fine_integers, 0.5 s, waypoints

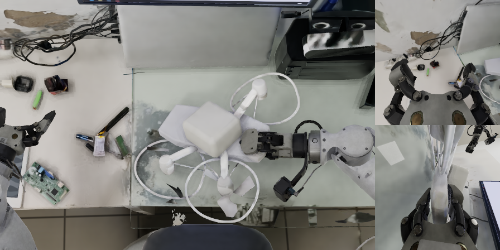R 370 -136 106, 6 96 -28, 19 27 94, 36. L 452 351 219, 93 -24 -29, -25 -97 1, 120. Camera 188 4 1170, 22 0 -98, -2 -100 0
37018,-13558,10618,-2963,-24489,-18412,3594,45211,35119,21944,23850,-2911,17709,12020

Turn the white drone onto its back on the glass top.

36496,-14007,4913,-3104,-24552,-17972,0,45211,35119,21944,23850,-2911,17709,12020
